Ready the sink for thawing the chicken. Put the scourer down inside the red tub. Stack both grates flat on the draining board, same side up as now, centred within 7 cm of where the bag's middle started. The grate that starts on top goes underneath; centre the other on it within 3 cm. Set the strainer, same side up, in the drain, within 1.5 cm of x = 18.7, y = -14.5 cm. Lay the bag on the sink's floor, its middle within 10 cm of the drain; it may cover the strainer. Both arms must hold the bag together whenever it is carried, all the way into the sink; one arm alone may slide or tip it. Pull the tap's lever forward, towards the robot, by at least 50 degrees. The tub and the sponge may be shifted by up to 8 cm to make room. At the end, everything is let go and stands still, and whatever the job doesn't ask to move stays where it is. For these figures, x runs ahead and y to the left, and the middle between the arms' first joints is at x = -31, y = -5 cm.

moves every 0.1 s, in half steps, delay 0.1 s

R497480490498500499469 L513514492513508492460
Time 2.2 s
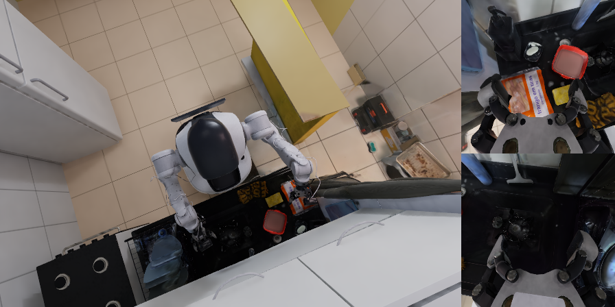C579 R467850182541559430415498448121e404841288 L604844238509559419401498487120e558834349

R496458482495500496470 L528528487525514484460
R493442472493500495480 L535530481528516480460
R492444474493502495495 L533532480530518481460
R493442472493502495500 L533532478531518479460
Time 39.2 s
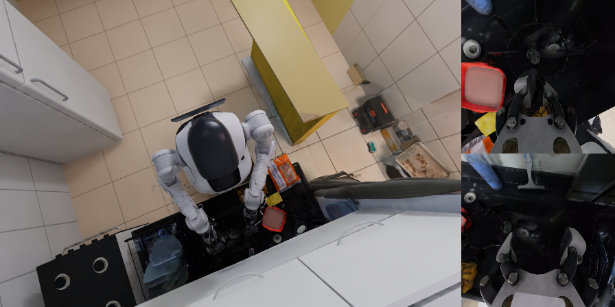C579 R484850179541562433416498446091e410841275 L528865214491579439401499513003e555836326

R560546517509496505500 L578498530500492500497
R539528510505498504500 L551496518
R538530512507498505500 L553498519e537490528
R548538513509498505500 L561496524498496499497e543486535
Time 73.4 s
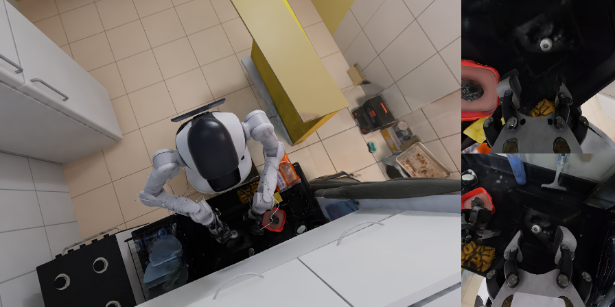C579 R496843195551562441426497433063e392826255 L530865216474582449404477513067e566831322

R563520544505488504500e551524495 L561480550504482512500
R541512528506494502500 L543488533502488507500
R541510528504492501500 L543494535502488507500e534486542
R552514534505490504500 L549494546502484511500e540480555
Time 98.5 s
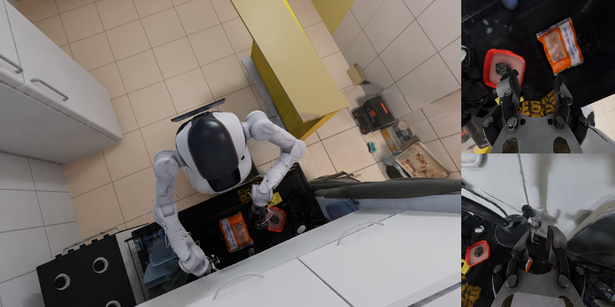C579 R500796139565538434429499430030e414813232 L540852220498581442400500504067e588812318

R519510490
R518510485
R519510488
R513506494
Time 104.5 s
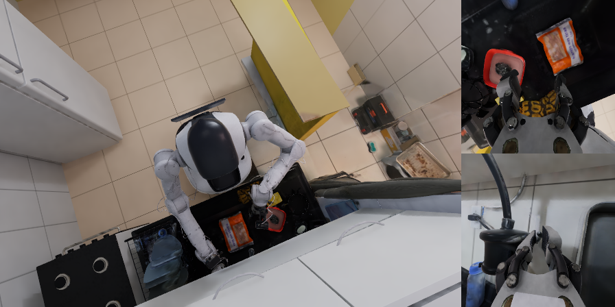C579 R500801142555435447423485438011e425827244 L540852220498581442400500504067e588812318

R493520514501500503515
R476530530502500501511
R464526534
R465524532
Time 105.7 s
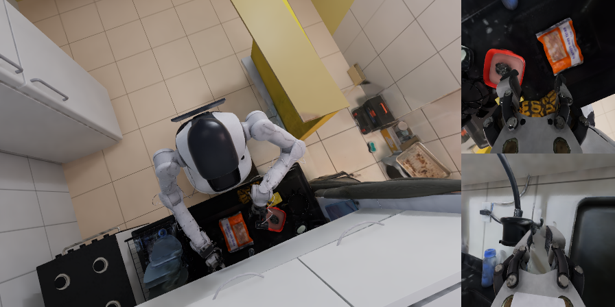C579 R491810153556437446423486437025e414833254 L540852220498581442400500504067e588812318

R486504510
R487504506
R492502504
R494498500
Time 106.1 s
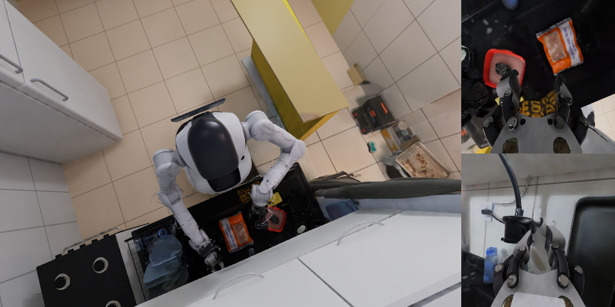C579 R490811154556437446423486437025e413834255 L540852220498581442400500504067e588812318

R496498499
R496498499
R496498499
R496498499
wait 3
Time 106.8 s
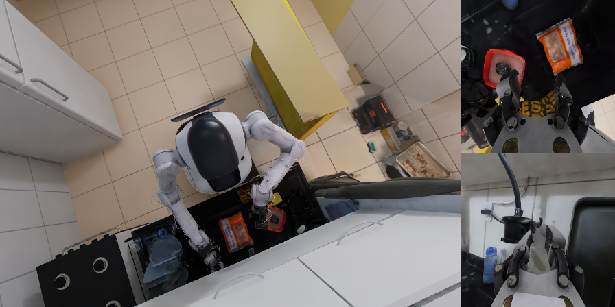C579 R490810154555437446423486438025e413834255 L540852220498581442400500504067e588812318

hold
hold
hold
hold
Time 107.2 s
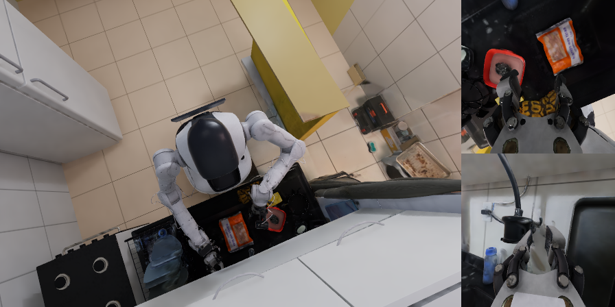C579 R489810154555437446423486438025e413834255 L540852220498581442400500504067e588812318

hold
hold
hold
hold
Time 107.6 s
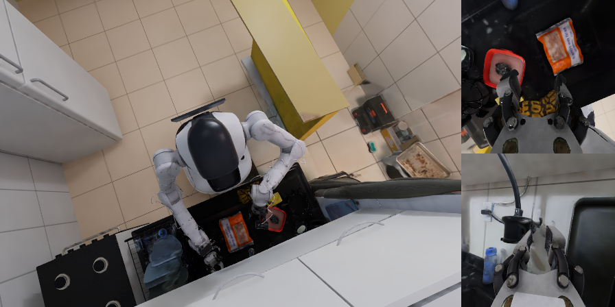C579 R489810154555436446423486438025e413834255 L540852220498581442400500504067e588812318

hold
hold
hold
hold
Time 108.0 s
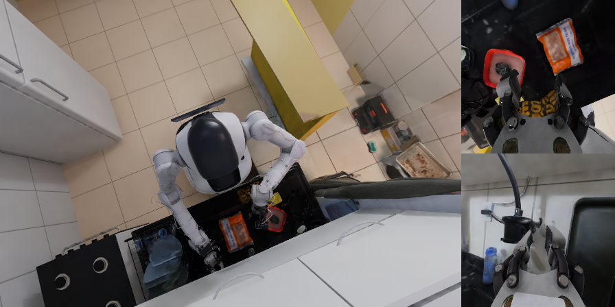C579 R489810154555436446423486438025e413834255 L540852220498581442400500504067e588812318

done
